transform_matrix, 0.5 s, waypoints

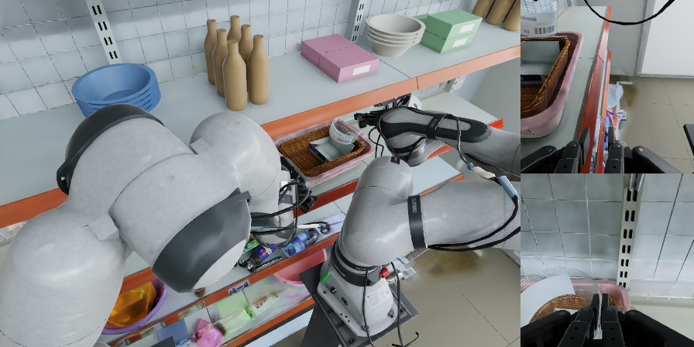R 425 -644 196, 90 5 -44, 6 -100 2, 7. L 242 -331 109, 5 -82 -57, -100 -6 0, 25. Camera -223 75 839, 62 -31 -72, -44 -90 0
right matrix: 0.438 0.058 0.897 0.425 0.040 -0.998 0.045 -0.644 0.898 0.016 -0.439 0.196; gripper: 0.007
left matrix: 0.030 -0.998 0.048 0.242 -0.564 -0.056 -0.824 -0.331 0.825 -0.003 -0.565 0.109; gripper: 0.025

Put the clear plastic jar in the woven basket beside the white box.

right matrix: 0.382 0.197 0.903 0.444 0.095 -0.980 0.173 -0.535 0.919 0.020 -0.393 0.181; gripper: 0.000
left matrix: 0.029 -0.999 0.046 0.241 -0.564 -0.055 -0.824 -0.331 0.825 -0.002 -0.565 0.109; gripper: 0.024
